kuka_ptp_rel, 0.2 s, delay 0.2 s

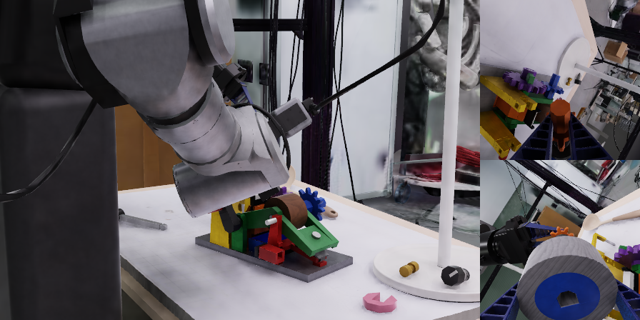R joints 5 -35 45 -94 12 -33 -11, 249 11 191, 57 82 -1, 45 -32 -83, 90. L joints 3 50 -18 -117 72 41 29, 327 125 191, 45 -64 -63, 52 -38 76, 18. Camera -261 -909 385, 47 86 -21, 88 -48 0

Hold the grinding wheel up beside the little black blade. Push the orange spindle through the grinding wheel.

R: GRIP(48.9)
L: PTP_REL {A1 0.26, A2 -0.29, A3 -0.21, A4 -0.38, A5 -0.79, A6 -0.03, A7 -0.42}
L: GRIP(0.0)
